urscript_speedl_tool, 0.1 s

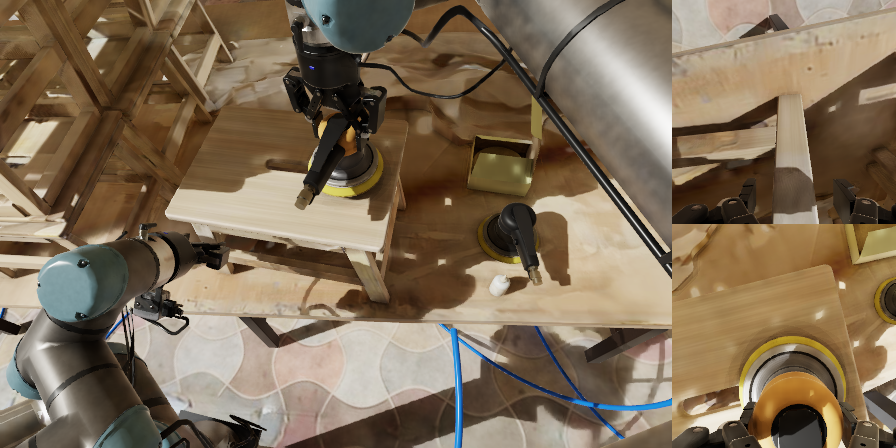R -40 419 417, 0 100 0, 89 -1 -46, 67. L -311 590 346, 0 80 60, -96 -17 23, 65. Camera 761, -9 84 53, 99 11 0

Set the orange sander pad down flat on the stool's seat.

speedl(in_tool([0.003, -0.013, 0.037, 0.00, 0.00, 0.00]), a=5) # right
rq_move(177) # right
speedl(in_tool([0.000, 0.000, 0.000, 0.00, 0.00, 0.00]), a=5) # left
rq_move(64) # left
